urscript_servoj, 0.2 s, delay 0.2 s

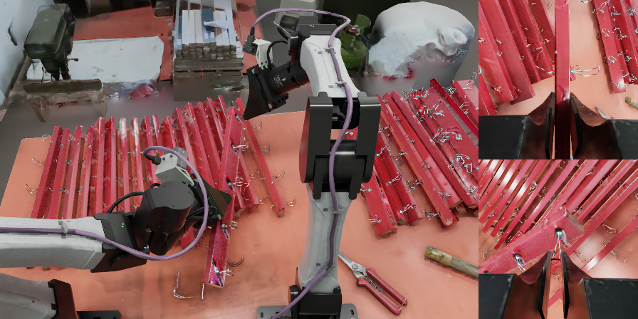R joints -2 115 109 -69 -50 -40, 410 -133 203, 19 76 -62, 76 -52 -39, 11. L joints -65 73 30 20 -33 -54, 216 -70 150, 82 -48 -32, -20 -76 62, 15. Camera -182 -95 764, 63 -2 -78, -3 -100 0
servoj([-0.0340, 2.0033, 1.9011, -1.2044, -0.8728, -0.7026]) # right
rq_move(222) # right
servoj([-1.1350, 1.2694, 0.5175, 0.3552, -0.5698, -0.9346]) # left
rq_move(211) # left

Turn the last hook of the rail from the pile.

servoj([-0.0182, 1.8513, 1.7413, -1.1449, -0.8385, -1.5187]) # right
rq_move(227) # right
servoj([-1.1316, 1.2706, 0.5192, 0.3778, -0.5607, -0.9224]) # left
rq_move(255) # left
